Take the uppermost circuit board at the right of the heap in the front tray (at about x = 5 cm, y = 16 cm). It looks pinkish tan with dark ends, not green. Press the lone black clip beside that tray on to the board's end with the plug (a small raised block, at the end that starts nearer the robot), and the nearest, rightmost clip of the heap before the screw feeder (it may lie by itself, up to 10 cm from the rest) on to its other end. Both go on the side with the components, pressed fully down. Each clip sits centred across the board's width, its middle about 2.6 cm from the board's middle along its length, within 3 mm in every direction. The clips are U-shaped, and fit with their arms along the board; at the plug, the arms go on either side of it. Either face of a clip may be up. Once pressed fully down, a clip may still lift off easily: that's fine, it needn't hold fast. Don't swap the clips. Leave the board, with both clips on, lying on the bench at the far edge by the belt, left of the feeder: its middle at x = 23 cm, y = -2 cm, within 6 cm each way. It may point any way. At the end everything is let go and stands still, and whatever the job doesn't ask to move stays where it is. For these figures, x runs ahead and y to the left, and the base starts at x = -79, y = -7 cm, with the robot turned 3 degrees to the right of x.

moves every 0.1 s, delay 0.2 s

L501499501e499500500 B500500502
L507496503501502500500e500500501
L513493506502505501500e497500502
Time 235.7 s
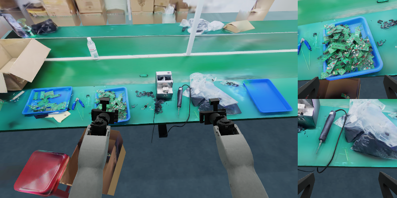C553 R587683362506562578599487504089e582653211 L441681362490560579599516501089e451653210 E500553

L517490508503507503500e493499504
L520487510504509505500e489499505
L523484511505511505500e486498507
L526484511505513506500e484497508
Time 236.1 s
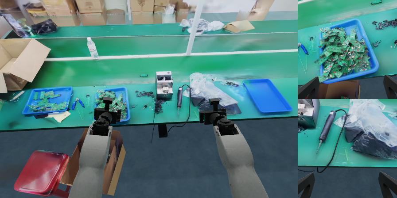C553 R587683362506562578599487504089e582653211 L447679364495558581598519493089e449652211 E500553

L529484510505515508500e481497509
L532485508505517509500e479496509
L534487505505518509500e477495510
L535490501504519510500e475494510
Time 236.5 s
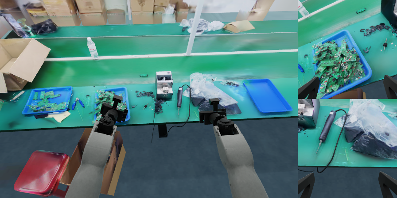C553 R587683362506562578599487504089e582653211 L459676367507554584592530473089e441651213 E500553

L536494497503521511500e473492510
L536497493503522512500e472491511
L533501489503522513500e470490510
L531507483502523514500e469488510
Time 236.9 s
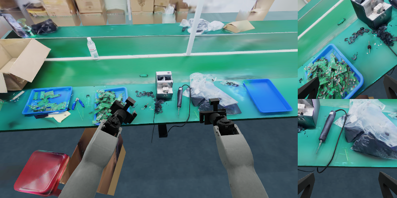C553 R587683362506562578599487504089e582653211 L474676365524553581574544449089e431648216 E500553

L528512478501524515500e469487509
L522517473500524515500e469486509
L516521469498524516500e468484509
L509526465497524517500e468483508
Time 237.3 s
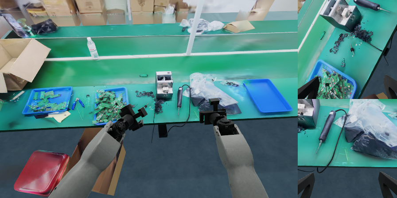C553 R587683362506562578599487504089e582653211 L487683355539559570542556429089e418643219 E500553

L501528463497523517500e469482508
L494530460496522517500e469481506
L487532458495522517500e470480506
L480532457494521517500e471479505
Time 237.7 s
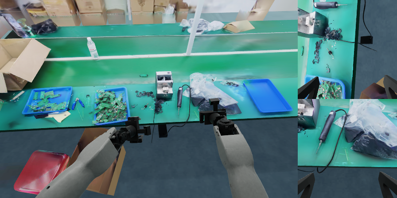C553 R587683362506562578599487504089e582653211 L489697338544574550501556417089e406636221 E500553

L473530458494519518500e473479504
L467528458494519518500e474479503
L464526459493518517500e475479503
L461523461493516516500e477479502
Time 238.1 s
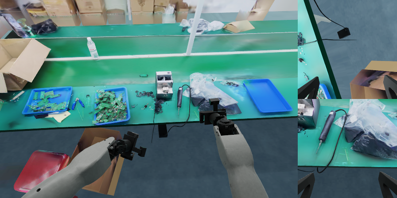C553 R586683362506562578599487504089e582653211 L480711318536589529464542417089e395628222 E500553

L459519465494515515500e479480501
L458516467494513514500e481481501
L460513469494512514500e483482501
L464509473495511512500e486484501
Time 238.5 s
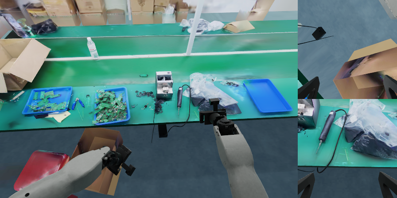C553 R586683362506562578599487504089e582653211 L463722300520597512439522424089e386620222 E500553

L469505479496509510500e488486500
L473503483496507508500e490489500
L479502487497506507500e493491501
L486501491498505505500e495494501
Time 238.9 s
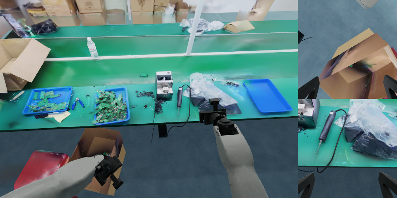C553 R586683362506562578599487504089e582653211 L448726289505600502427505432089e381614221 E500553

L495499496499503502500e498497501
L502498500e500500501
L504498502
L506498502
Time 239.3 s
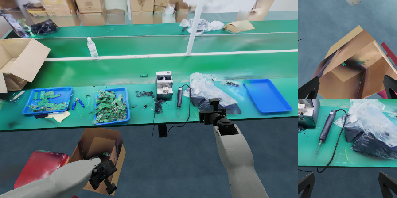C553 R586683362506562578599487504089e582653211 L442727285500600499424500435089e379612221 E500553

L506498502
L506498502
L506498502
L505499502
L503499501
hold
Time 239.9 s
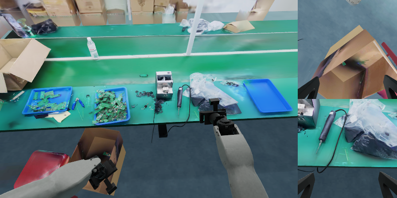C553 R586683362506562578599487504089e582653211 L443726286500600500424500435089e379612221 E500553

hold
B505500500
B510500500
B515500500
B518500500
B520500500
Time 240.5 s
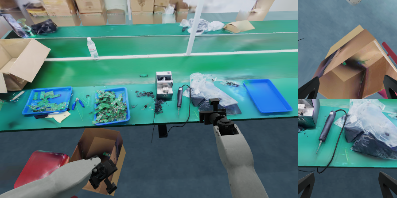C553 R586683363506562578599487504089e582653212 L443726287500600500424500435089e379612222 E500553

B520500500
B520499500
B520499500
B520499500
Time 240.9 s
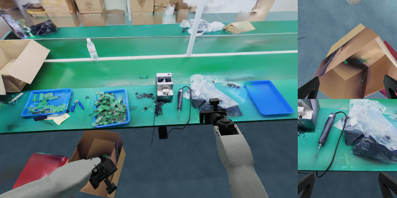C553 R586681365505562578599487504089e582650214 L443724287500600500424500434089e379609223 E500553

B520499500
B520499500
B520499500
B520499500
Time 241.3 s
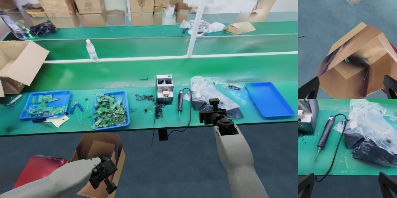C553 R586682365505562578599487504089e581651214 L443724288500600500424500435089e378610224 E500553

B520499500
B520499500
B520499500
B520499500
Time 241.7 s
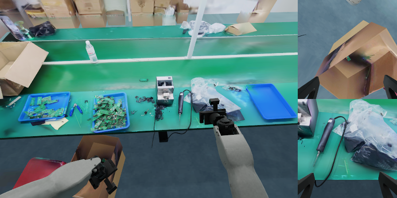C554 R586681361506562578599487503089e580651210 L442724286500600500424500436089e377610222 E500553

B520499500
B520498500
B519498500
B519498500
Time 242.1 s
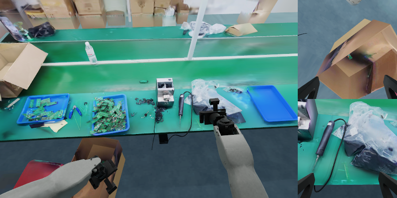C554 R584681365505562578599487504089e579650214 L440724288500600500424500435089e376610224 E500553

B519499500
B520499500
B520499500
B520499500
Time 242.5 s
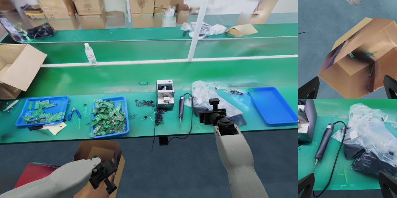C553 R589685363505562578599487504089e584654212 L445727287500600500424500435089e381613222 E500553

B520499500
B520498500
B520498500
B520498500
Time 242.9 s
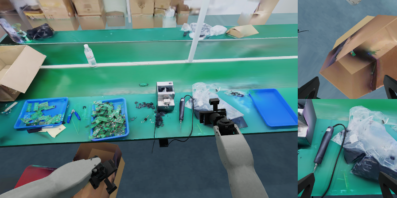C553 R587679364505562578599487504089e583649213 L444722287500600500424500435089e380608223 E500553

B520499500
B520499500
B520499500
B520499500
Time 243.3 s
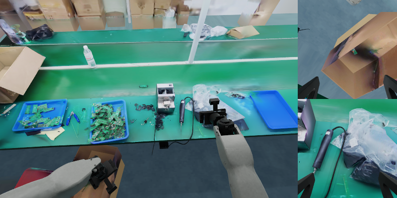C554 R585680364506562578599487503089e579649213 L441723289500600500423500436089e376608225 E500553

B520499500
B520499500
B520498500
B520498500
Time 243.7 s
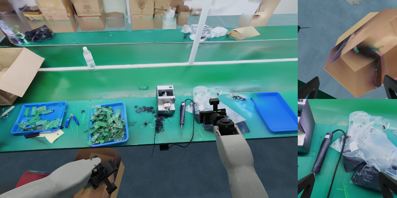C553 R587679363505562578599487504089e583649212 L444722286500600500425500434089e380608221 E500553

B520498500
B520499500
B520499500
B520499500
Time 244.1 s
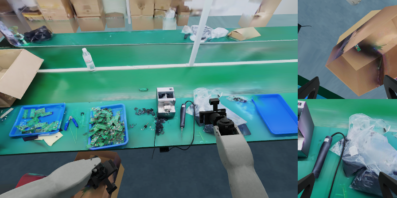C553 R585682365505562578599487505089e582652214 L443725287500600500425500434089e379611222 E500553

B520499500
B520499500
B520498500
B520498500
